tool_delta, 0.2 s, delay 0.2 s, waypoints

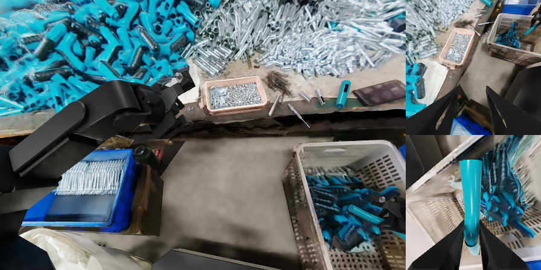R 518 720 63, -22 97 -7, 46 16 87, 26. L -76 375 272, 50 77 39, 42 17 -89, 51. Camera 1149, -7 86 50, 100 8 0

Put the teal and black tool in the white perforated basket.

R466489539497495492474 L500500500499500500501
